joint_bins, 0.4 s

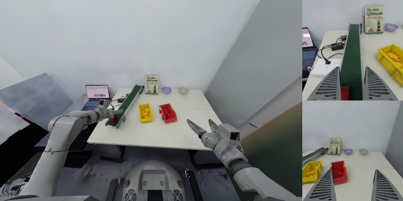R joints -127 2 8 -164 6 -16 5, 356 -256 257, 94 0 -33, 0 -100 0, 119. L joints 65 24 -17 -131 -20 67 -16, 556 318 131, 77 -15 -63, -19 -98 0, 73. Camera 57 24 673, 76 0 -65, 0 -100 0

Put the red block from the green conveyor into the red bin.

128 128 128 128 128 128 128 253 136 132 117 120 125 137 122 146
